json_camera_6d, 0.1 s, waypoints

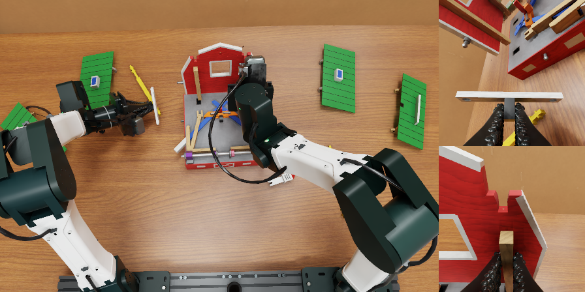R 64 -173 722, -6 -79 61, 100 -7 1, 10. L -192 -107 798, 85 -30 44, 5 87 50, 9. Camera 789, 0 -35 -94
{"right": {"position": [0.064, -0.173, 0.722], "rotation": [-0.031, -0.604, -0.796, 0.997, -0.070, 0.014], "gripper": 0.010}, "left": {"position": [-0.192, -0.107, 0.798], "rotation": [0.532, 0.397, -0.748, 0.051, 0.867, 0.496], "gripper": 0.009}}

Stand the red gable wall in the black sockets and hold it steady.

{"right": {"position": [0.060, -0.169, 0.729], "rotation": [-0.022, -0.567, -0.823, 0.998, -0.061, 0.015], "gripper": 0.000}, "left": {"position": [-0.192, -0.107, 0.798], "rotation": [0.530, 0.392, -0.752, 0.051, 0.870, 0.490], "gripper": 0.000}}
